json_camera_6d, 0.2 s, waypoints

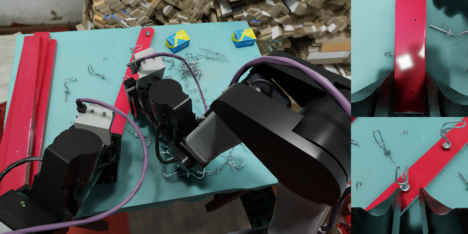R -104 -69 603, -57 -63 53, 82 -45 35, 24. L -153 77 539, 9 -40 91, 98 20 -1, 44. Camera 549, 7 -45 -89
{"right": {"position": [-0.104, -0.069, 0.603], "rotation": [-0.016, -0.636, -0.772, 0.823, -0.447, 0.351], "gripper": 0.024}, "left": {"position": [-0.153, 0.077, 0.539], "rotation": [0.173, -0.895, -0.411, 0.981, 0.196, -0.014], "gripper": 0.044}}

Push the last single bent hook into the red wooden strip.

{"right": {"position": [-0.080, -0.048, 0.567], "rotation": [0.000, -0.620, -0.785, 0.803, -0.467, 0.369], "gripper": 0.025}, "left": {"position": [-0.152, 0.077, 0.539], "rotation": [0.167, -0.898, -0.407, 0.982, 0.190, -0.015], "gripper": 0.057}}
